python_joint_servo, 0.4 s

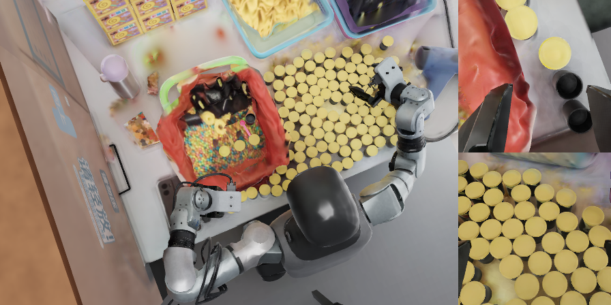R joints -30 -44 -30 -20 -10 77 80, 303 -270 170, 71 34 -62, 38 -92 -8, 82. L joints -83 119 -91 -37 -26 -7 -66, 126 186 113, -17 -37 -91, -92 38 2, 45. Camera 84 178 1325, 13 -5 -99, -34 -94 0
right.servo_j([-0.515, -0.773, -0.523, -0.356, -0.170, 1.350, 1.392])
right.gripper.move(0.082)
left.servo_j([-1.450, 2.072, -1.583, -0.638, -0.456, -0.123, -1.145])
left.gripper.move(0.045)

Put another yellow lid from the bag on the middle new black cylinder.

left.servo_j([-1.451, 2.072, -1.579, -0.633, -0.466, -0.125, -1.146])
left.gripper.move(0.046)
